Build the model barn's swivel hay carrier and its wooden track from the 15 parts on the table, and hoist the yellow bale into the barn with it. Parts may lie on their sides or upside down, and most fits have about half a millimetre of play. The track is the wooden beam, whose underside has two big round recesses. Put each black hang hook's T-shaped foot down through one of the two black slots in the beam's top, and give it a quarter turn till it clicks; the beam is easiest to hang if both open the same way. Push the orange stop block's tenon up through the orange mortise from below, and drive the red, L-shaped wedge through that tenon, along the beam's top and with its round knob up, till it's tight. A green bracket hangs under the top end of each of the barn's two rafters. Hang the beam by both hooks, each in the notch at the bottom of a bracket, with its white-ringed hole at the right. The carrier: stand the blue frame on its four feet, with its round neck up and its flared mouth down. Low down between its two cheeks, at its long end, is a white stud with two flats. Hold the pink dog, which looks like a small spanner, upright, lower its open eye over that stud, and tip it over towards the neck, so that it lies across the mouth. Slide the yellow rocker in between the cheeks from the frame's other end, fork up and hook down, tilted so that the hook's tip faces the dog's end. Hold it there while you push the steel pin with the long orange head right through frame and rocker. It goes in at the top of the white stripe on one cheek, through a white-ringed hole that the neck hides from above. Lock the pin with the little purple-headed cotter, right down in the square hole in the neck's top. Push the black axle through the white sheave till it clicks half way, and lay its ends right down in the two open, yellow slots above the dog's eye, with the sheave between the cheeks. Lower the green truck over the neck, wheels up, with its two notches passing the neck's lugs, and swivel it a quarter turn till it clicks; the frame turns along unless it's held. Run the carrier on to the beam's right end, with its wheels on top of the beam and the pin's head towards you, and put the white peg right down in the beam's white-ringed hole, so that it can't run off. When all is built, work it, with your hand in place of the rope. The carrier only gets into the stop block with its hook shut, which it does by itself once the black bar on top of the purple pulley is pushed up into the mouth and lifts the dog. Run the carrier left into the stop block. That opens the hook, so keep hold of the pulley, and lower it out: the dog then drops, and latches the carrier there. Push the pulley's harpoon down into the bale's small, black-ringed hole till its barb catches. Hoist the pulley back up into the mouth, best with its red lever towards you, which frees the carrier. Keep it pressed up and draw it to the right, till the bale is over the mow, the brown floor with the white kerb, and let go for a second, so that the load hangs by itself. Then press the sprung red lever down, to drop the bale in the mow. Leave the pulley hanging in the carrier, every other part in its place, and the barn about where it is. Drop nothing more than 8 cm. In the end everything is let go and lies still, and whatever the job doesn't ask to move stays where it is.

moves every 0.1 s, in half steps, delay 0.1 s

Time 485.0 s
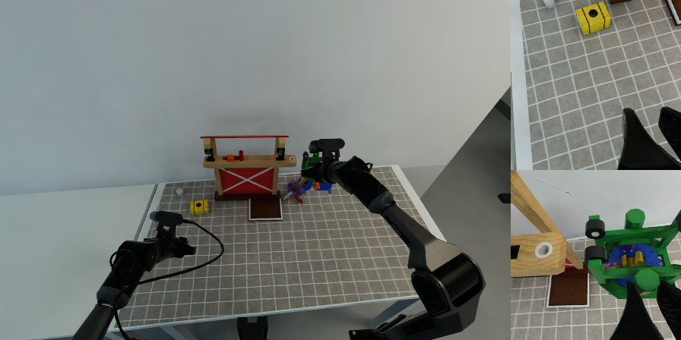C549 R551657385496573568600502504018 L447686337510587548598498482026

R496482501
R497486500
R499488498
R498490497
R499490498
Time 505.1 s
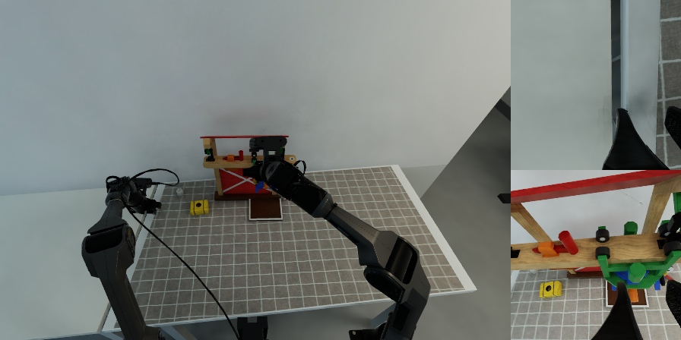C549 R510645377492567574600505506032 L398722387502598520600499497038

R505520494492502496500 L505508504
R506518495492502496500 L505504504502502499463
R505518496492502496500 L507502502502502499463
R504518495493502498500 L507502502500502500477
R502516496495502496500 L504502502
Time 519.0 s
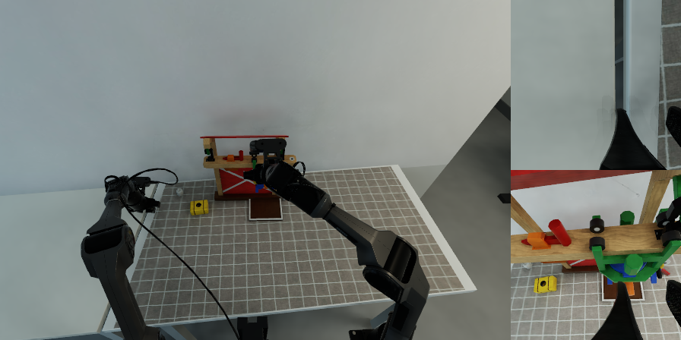C549 R511648376495570572600502505032 L396721388501598522600499498033

L510524500496502498475
L510520500
L510518500
L510518500
L510518500
L510518500
L510518500
L510518500
L510518500
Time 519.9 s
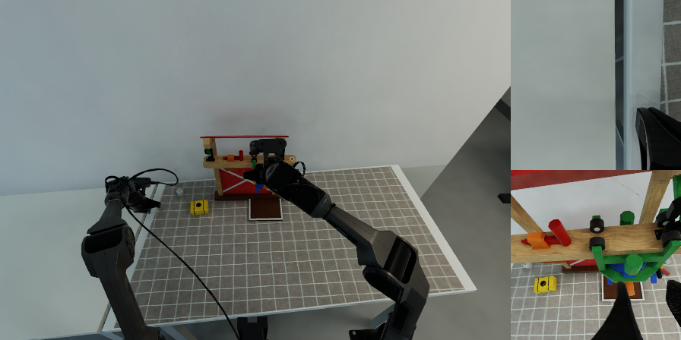C549 R511648376495570572600502505032 L397722388502598521600499498000

L507514500
L506510501
L503506500
hold
hold
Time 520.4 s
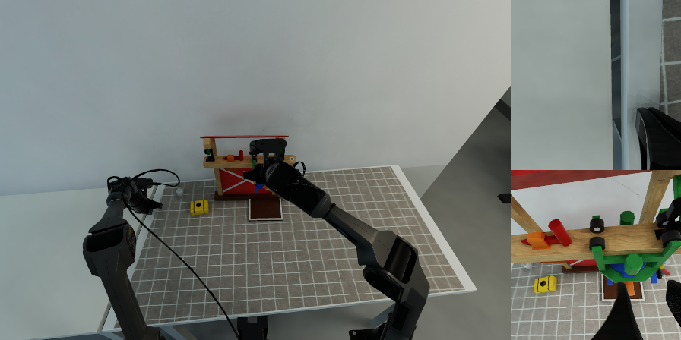C549 R511648376495570572600502505032 L398723388502598520600498497000

L500502500502500499540
L500504500502500499540
L495476494503500500529
L492448486501498502509
L493432480
L495422476
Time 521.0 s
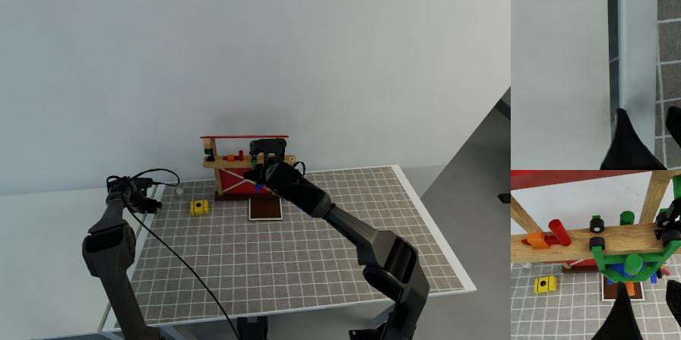C549 R511648376495570572600502505032 L398721387502598520600498496039

L494442485
L491462492
L491480494
L490484497
L490484497
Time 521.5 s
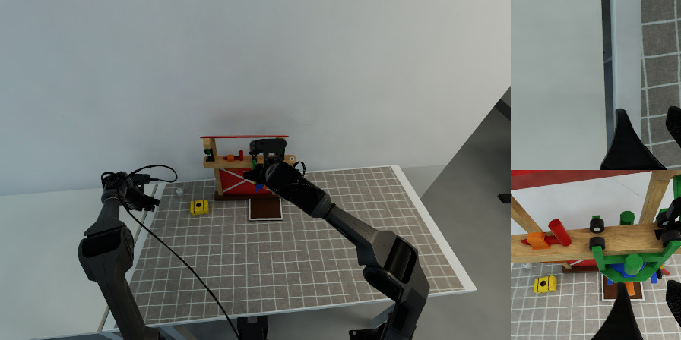C549 R511648376495570572600502505032 L398714385502598520600498496039

L490484497
L490486497
L490486497
L490486497
L492486499
L492486499
L493486498
L494486499
L494486499
L494488499
L494488499
L494488499
L494488499
L496490498
L497492500
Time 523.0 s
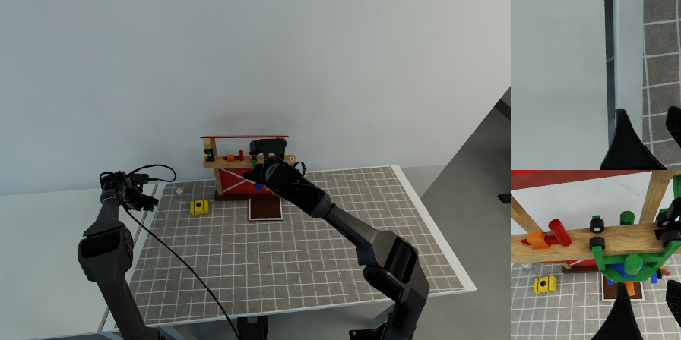C549 R511648376495570572600502505032 L398713385502598520600499496040

L497492500
L497492500
L497494500
L497494500
L497492500
L527484523510494503500
L558474544518490504500
L591464570528486504500
L615460584535486504500
L610474585534486499500
L599490584532488496500
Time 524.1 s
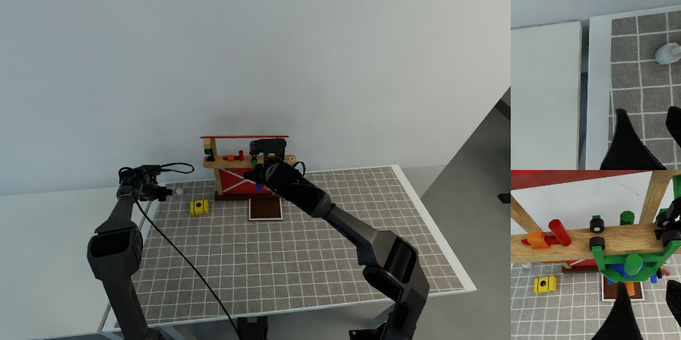C549 R511648376495570572600502505032 L412708396498594534600501504040

L565514569524492495500
L540538558515494497500
L517536537507498500500
L504520522
L499504513
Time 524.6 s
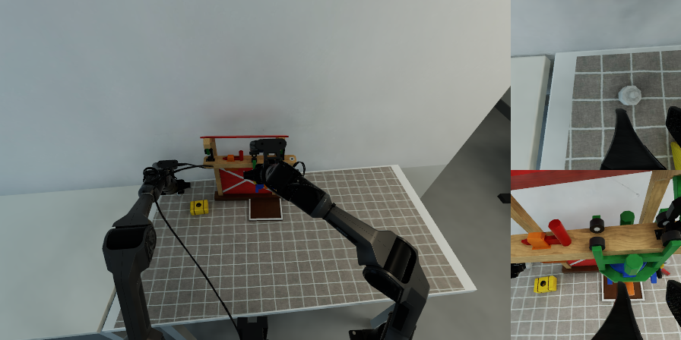C549 R511648376495570572600502505032 L423711407498590544600498508040

L501498512
L501500512
L502500509
L502500509
L502502509
L502502509
L502502509
L502502509
L502502509
L502502506
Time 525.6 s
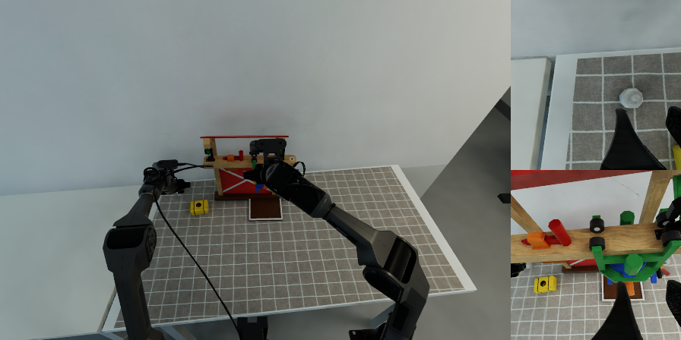C549 R511648376495570572600502505032 L422711407497589545600499509040

L502502503
hold
hold
hold
L502516509
L499530516
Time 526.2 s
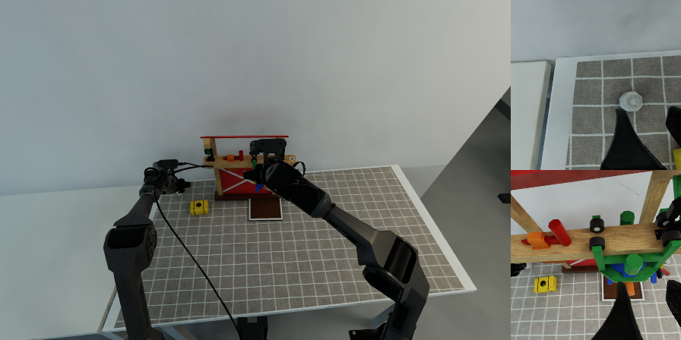C549 R511648376495570572600502505032 L423711408497589546600499508040

L499534518
L499526516
L499518516
L498514514
L499512513
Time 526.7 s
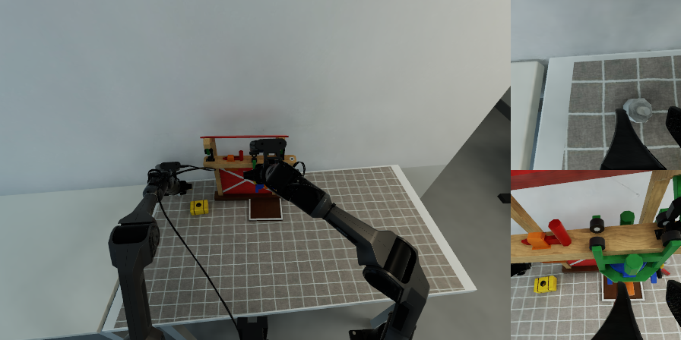C549 R511648376495570572600502505032 L423717411497589545600499508040

L498512511
L498510511
L498512511
L500510510
L500504507
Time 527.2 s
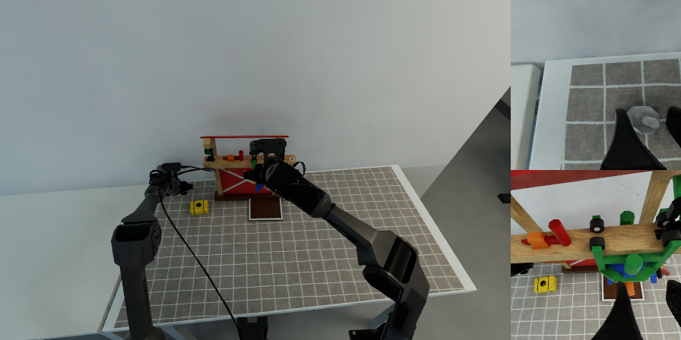C549 R511648376495570572600502505032 L422720413497589545600499508040

L500500503
L500496503502500499461
L500496503502500499461
L500496503500500500476
L498496501500500500478
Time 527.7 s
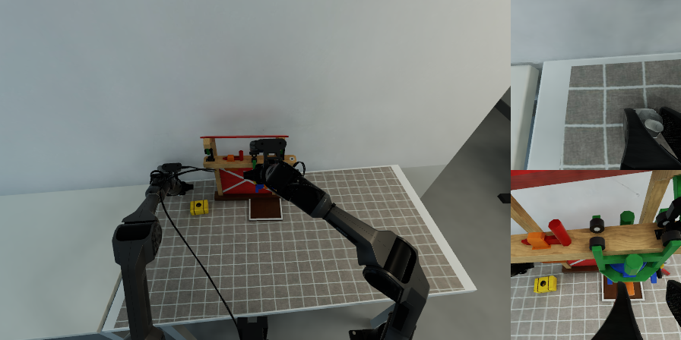C549 R511648376495570572600502505032 L422721413497589546600499508024

L498496501500500500478
L500498500500500500478
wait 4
R501504504504486499500 L499472498
R502508509509470496500 L499446498
R505508506518454494500 L514424482500500497490
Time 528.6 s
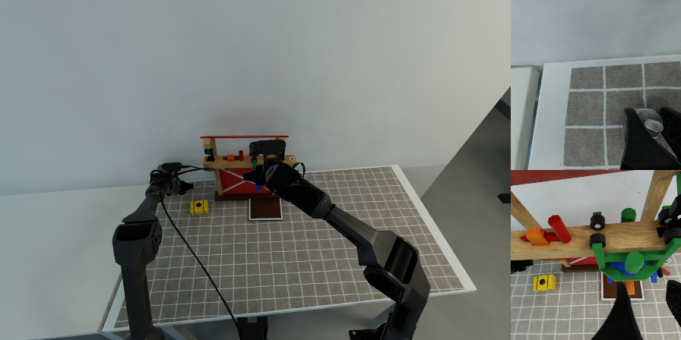C549 R511650376493570571600501509032 L422720414497589546600499508024

R509502506525448497500 L529408469503502498490
R512502493530446497500 L564402455508510494490
R512504486532444499500 L594412443507520492490
R517508475533448501500 L621436431506528488490
R519510469535450504500 L634452426506532488490
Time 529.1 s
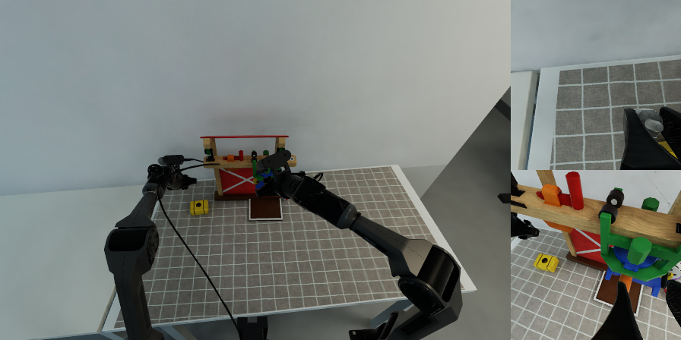C549 R514655375471561574590492543032 L432703407502587549600496502024

R524514458536454505505 L637470423508532487490
R526514454539458509505 L637478423508534487490
R531516447540464510500 L636488422508534487490
R533514443541468512500 L635494420506536488490
R537512443545474514500 L635500420505536486490
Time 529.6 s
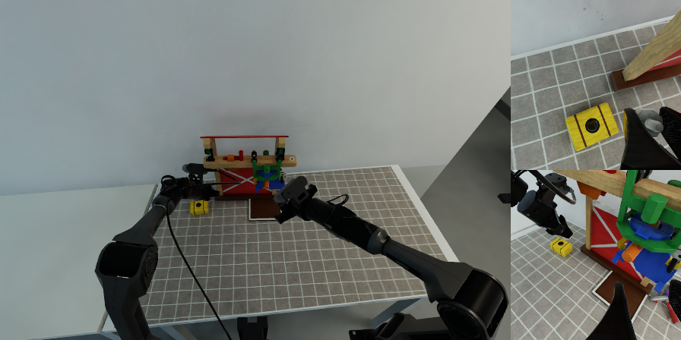C549 R520663366447545572574482565037 L461698391521585549597488479024

R542510442548478514500 L634504419505538486490
R540504456545486514500 L635502420505538486490
R535498467541492515500 L637500423502540486490
R512490493532498513500 L640484434503542483490
R498484514527500513500 L643472442500542480490
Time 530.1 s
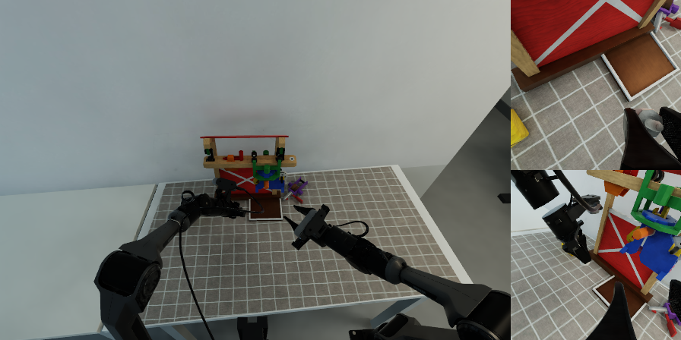C549 R527669355435523572565468569037 L489700376541581541586481453024

R493484520517502510500 L637444453501542474490
R498490514509502506500 L631420463500542470490
R502492509505502504500 L606394472502536469490
R502492506 L584380475503532468490
R502492506 L555384474504526472490
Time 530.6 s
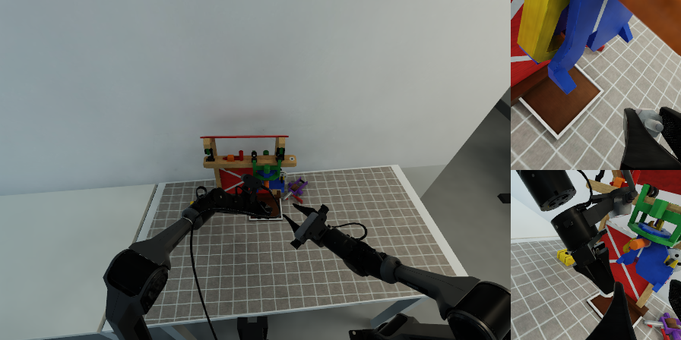C549 R526668357434515573566465567037 L515685369564571530566469432024

R504492505 L537392473504522475490
R504492505 L519408471503516480490
R504492505 L509416471504512482490
R504492505 L500442480503508488490
R504492505 L498464487501504492490
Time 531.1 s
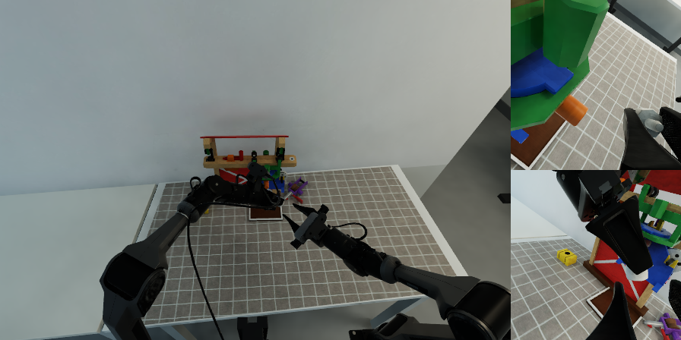C549 R526668357434515573566465567037 L521668365576560523553462424024

R502494503 L498478491
R501496502 L500484493
R501498502 L500484493
L498484494
L500484493
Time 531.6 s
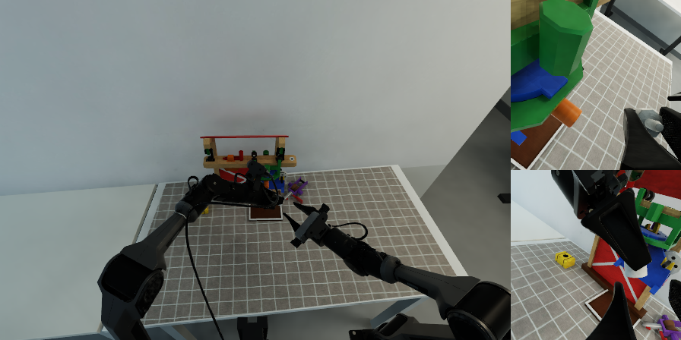C549 R526667357434513574567465566037 L521666364577559523552461424024

L500484493
L500484493
L500482493
L500482493
L498486494
L499488496
L498488497
L499488496
L499488496
L499488496
L499488496
L499488496
L499490496
L499494498
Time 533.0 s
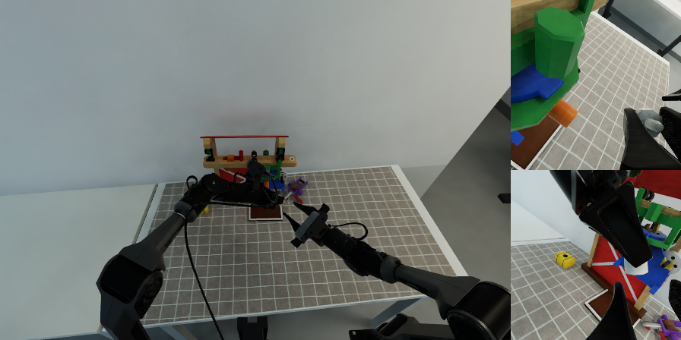C549 R526667357434513574567465566037 L521665363578558523552461424024

hold
hold
hold
R487500512
R478502524500498500500
R473498530
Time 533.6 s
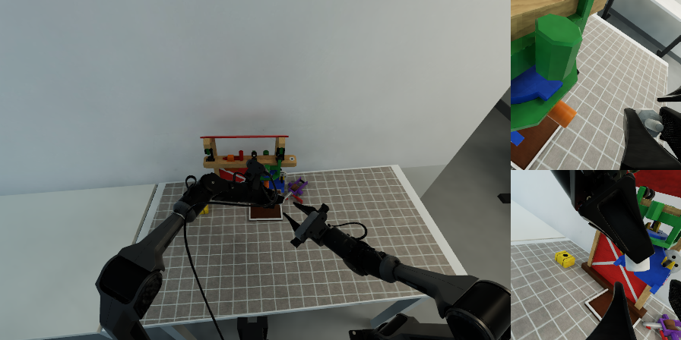C549 R525668358434514574567465566037 L521664363578558523551461424024

R476494525
R480494520502498499500
R482494516
R482494516
R484498512
